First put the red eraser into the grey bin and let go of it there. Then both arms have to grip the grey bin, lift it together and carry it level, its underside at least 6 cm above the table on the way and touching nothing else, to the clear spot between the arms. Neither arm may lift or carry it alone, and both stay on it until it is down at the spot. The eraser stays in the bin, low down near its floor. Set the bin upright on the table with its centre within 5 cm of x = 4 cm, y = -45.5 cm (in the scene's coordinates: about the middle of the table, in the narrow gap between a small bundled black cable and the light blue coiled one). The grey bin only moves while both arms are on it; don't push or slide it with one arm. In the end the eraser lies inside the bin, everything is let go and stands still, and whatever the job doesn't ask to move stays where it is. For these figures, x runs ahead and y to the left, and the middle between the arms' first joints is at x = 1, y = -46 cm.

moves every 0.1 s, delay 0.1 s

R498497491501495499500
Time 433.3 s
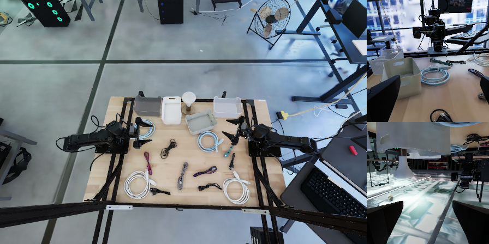C565 R559714340409508540460500408080 L455709328600503502502509400080

R495494481502490497500
R495490471502486496500
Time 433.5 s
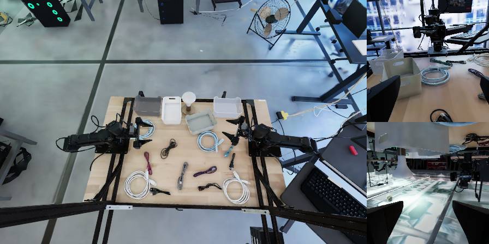C565 R559713340408508539461500408080 L455709328600503502502509400080

R496489465503483495500
R498493476502488497500
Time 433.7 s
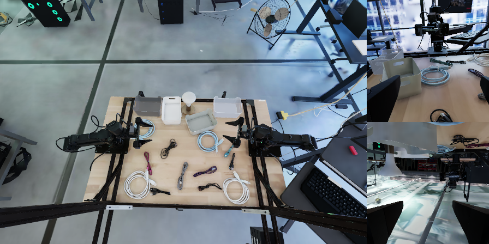C565 R558711334405510529471503404080 L455709328600503502502509400080

R500494475502488497500
R501493468502484496500
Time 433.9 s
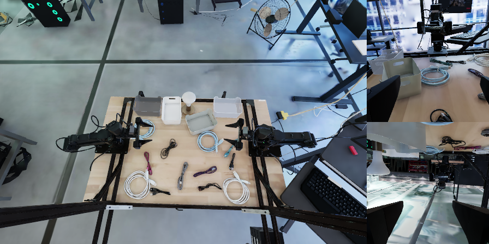C565 R557710328403512520480505402080 L455709328600503502502509400080

R501494476502487497500
R504495477502488497500
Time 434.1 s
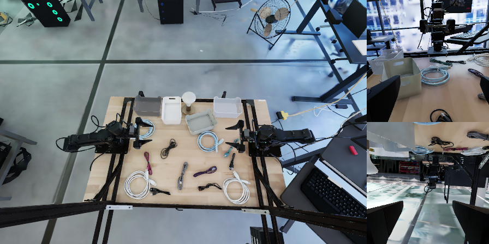C565 R558708323402515511490506401080 L455709328600503502502509400080

R506495469503484496500
R505496476502488498500
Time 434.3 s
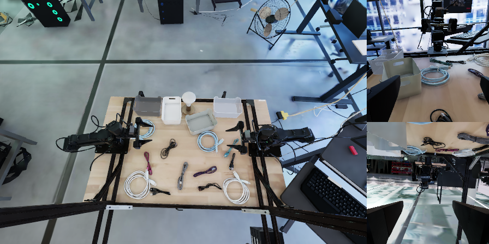C565 R558707317401517500501508400080 L455709328600503502502509400080

R507496478502488498500
R510496471503484497500
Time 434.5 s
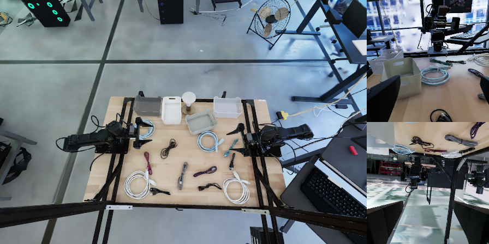C565 R560706312402519492510510401080 L455709328600503502502509400080

R515495464503480496500
R517497465503480496500
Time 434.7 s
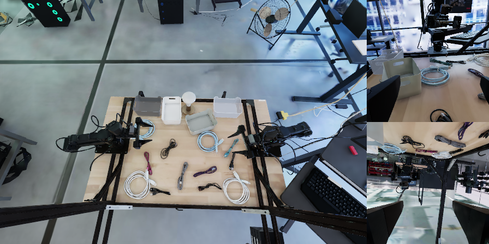C565 R561705308403520484518510402080 L455709328600503502502509400080

R519498467503480496500
R520497468503479497500
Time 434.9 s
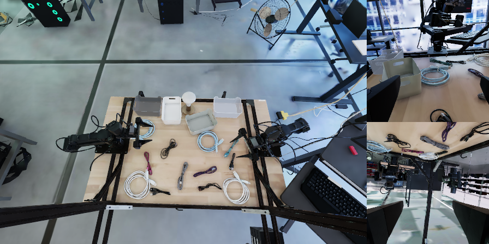C565 R564705301407523472531512406080 L455709328600503502502509400080

R523499469503479496500
R524499470503480496500
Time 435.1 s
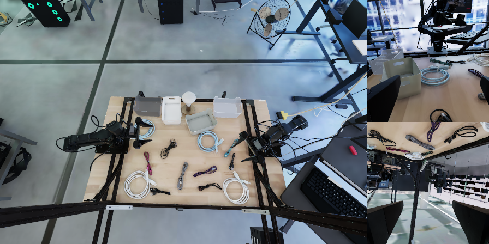C565 R569704293414527456548512413080 L455709328600503502502509400080

R526499473503480497500
R527500474503480497500
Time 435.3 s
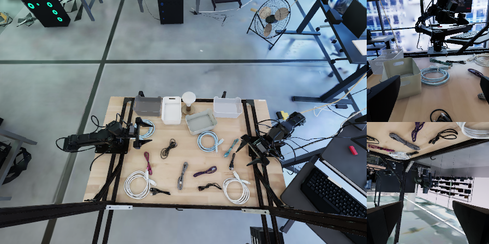C565 R574703287422529446560513421080 L455709328600503502502509400080

R528499476503479497500
R529499477502479497500
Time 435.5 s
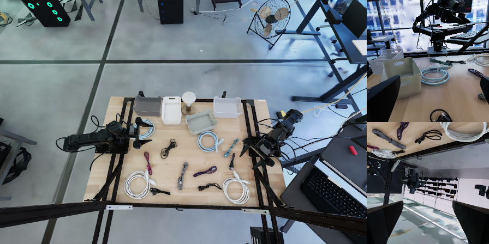C565 R579703282430532436570513430080 L455709328600503502502509400080

R530499479502480497500
R531500479502480498500
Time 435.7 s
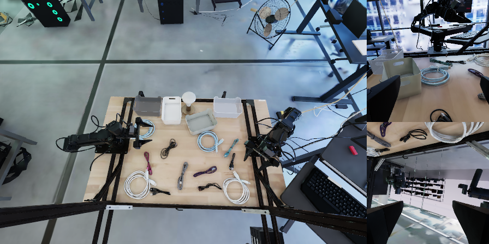C565 R585703277441534427580512441080 L455709328600503502502509400080

R532499481502480498500
R532500482502480497500
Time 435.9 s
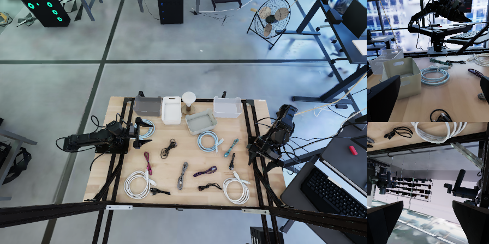C565 R591703273452536420587512453080 L455709328600503502502509400080

R533499485502479497500
R534500486502479498500
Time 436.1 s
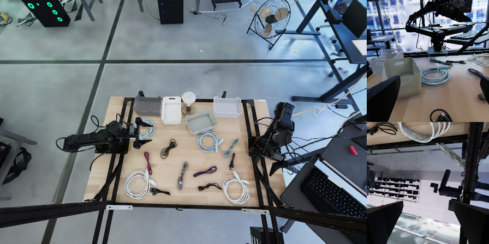C565 R596703271461538416592511462080 L455709328600503502502509400080

R535499487502479498500
R534499488502480498500
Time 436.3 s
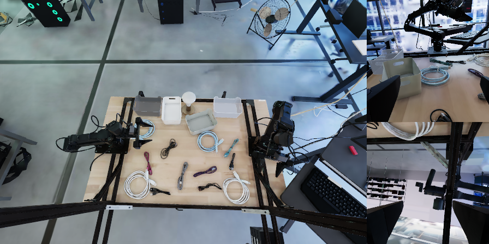C565 R603702268475539412597510477080 L455709328600503502502509400080

R534499490502480498500
R536500491502479498500
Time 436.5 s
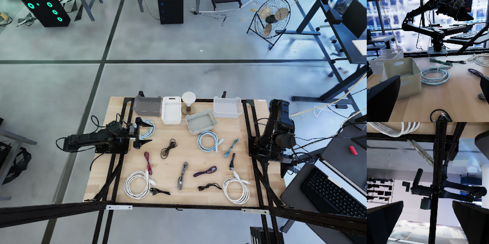C565 R609702266487541410599509489080 L455709328600503502502509400080

R536499493501480498500
R536499494501480498500
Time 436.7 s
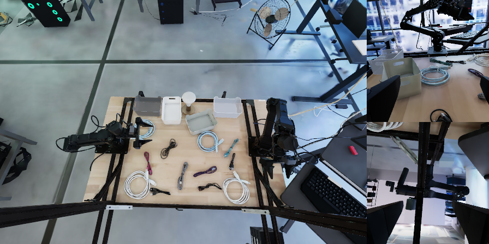C565 R618702263504542409600507507080 L455709328600503502502509400080

R537498495502480497500
R537498496502479498500
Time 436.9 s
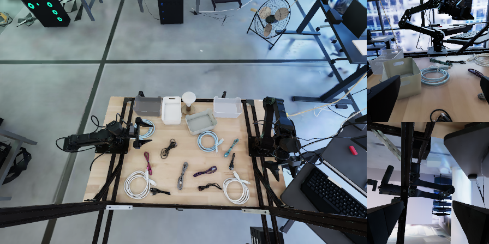C565 R625702262516543411598505521080 L455709328600503502502509400080

R537498498501479498500
R538500499501480498500
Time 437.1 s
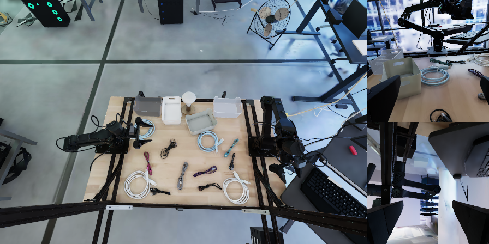C565 R631702261526544414595503531080 L455709328600503502502509400080

R539499501501480498500
R540500502501479498500
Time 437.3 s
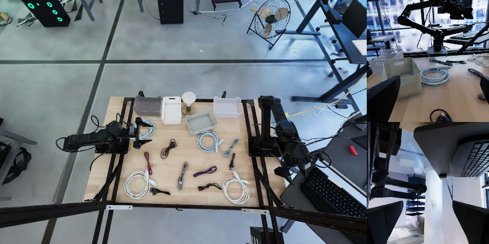C565 R638701261539543419589502545080 L455709328600503502502509400080

R539500503501480498500
R539501504501480498500
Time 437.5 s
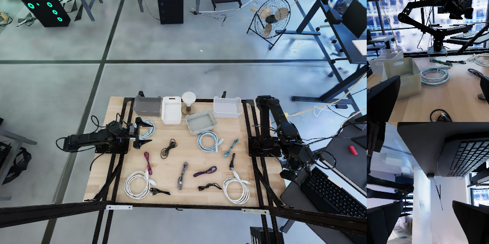C565 R648701261553543427581500559080 L455709328600503502502509400080

R525501503501487499500
R524501504501487499500
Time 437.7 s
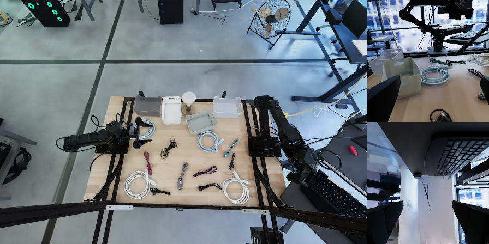C565 R655701262562543435573498568080 L455709328600503502502509400080

R531502506501484499500
R526502506500487499500
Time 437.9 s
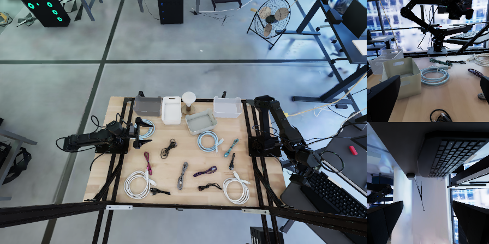C565 R657702262565544438570497572080 L455709328600503502502509400080

R526502506500488499500
R531504508501485499500
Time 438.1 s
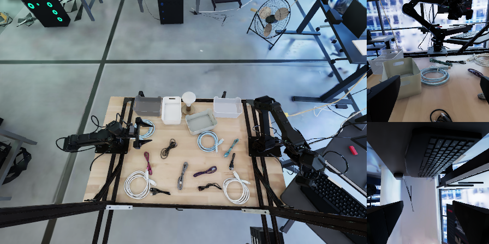C565 R665703263573544447560496580080 L455709328600503502502509400080

R527503508500487499500
R527503509500487499500
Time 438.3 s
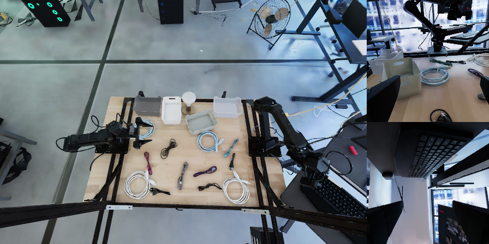C565 R671703265578543455552495586080 L455709328600503502502509400080

R532504511500485498500
R528503511500487498500
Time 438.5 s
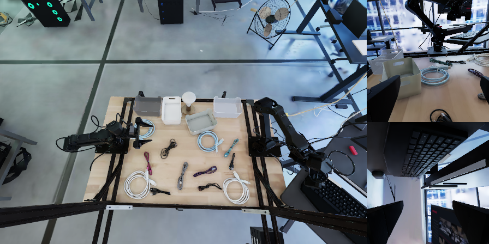C565 R674704265581543459547495588080 L455709328600503502502509400080

R527503512500487499500
R531506514500486499500
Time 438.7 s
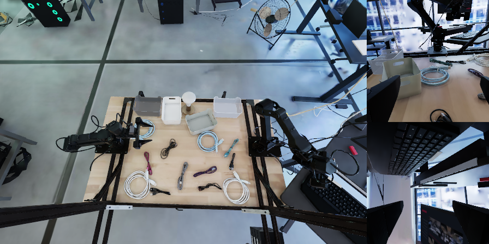C565 R682705268586542469536494593080 L455709328600503502502509400080

R529505514500487498500
R528505515499487498500
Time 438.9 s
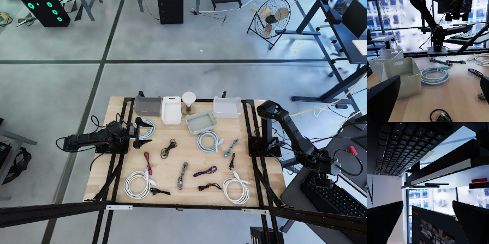C565 R688706271589541478527495596080 L455709328600503502502509400080

R530506516499486498500
R530506517499486498500
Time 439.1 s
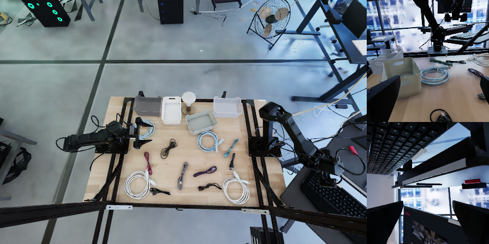C565 R692706273590540483521494598080 L455709328600503502502509400080

R529507518499487498500
R530507521499487498500
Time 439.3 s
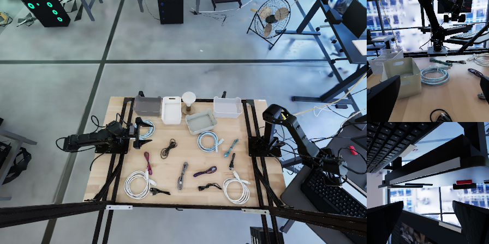C565 R699708277592538494509495599080 L455709328600503502502509400080

R530506521499486498500
R530507522499487498500
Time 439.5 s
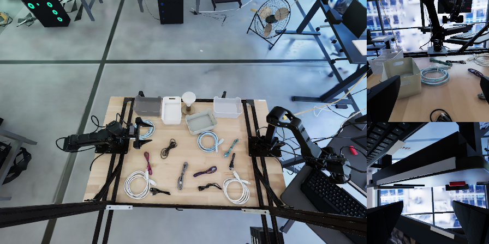C565 R706709281593537502500495600080 L455709328600503502502509400080

R527507521499488497500
R524507520499489497500
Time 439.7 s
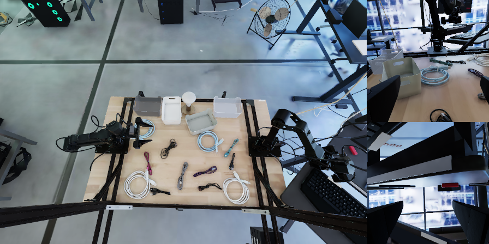C565 R711711285593535510491496600080 L455709328600503502502509400080

R519505515499491498500
R511503510499495499500
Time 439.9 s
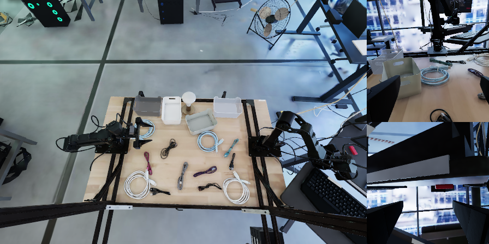C565 R715712288593534515486497599080 L455709328600503502502509400080

R508502508499497499500
R509503508500496499500
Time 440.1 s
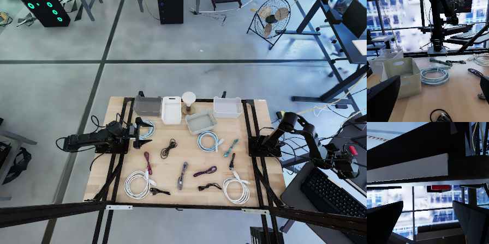C565 R718712290593533519481498598080 L455709328600503502502509400080

R509504509500496499500
R508501507499497498500
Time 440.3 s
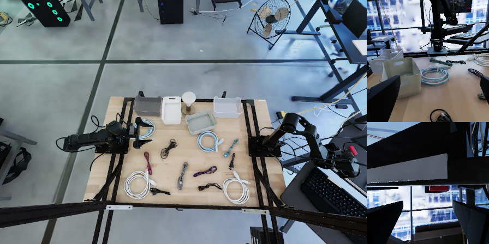C565 R719713291592532520479498598080 L455709328600503502502509400080

R506502507499497499500
R505502505
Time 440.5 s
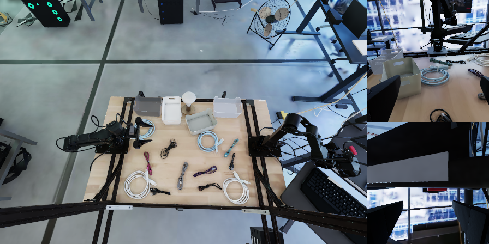C565 R721713293592531523477499597080 L455709328600503502502509400080

R505502504500498500500
R504502504
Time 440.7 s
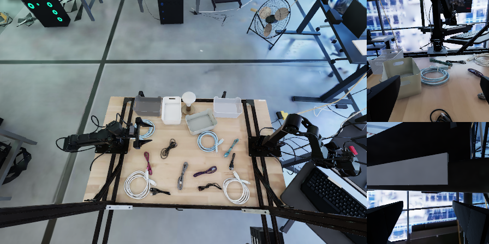C565 R722714294592531523476499597080 L455709328600503502502509400080

R504502504500498499500
R504502504
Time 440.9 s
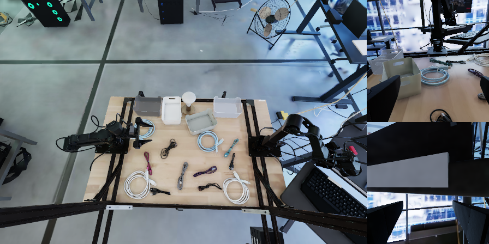C565 R723714294592531524475499597080 L455709328600503502502509400080

R502502503
R500501503
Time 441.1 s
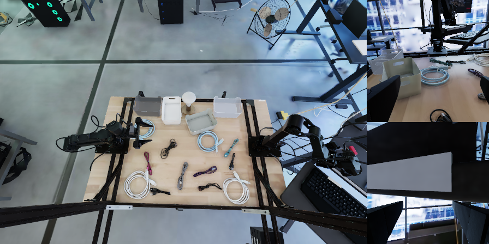C565 R724714295592530525474500596080 L455709328600503502502509400080

hold
hold
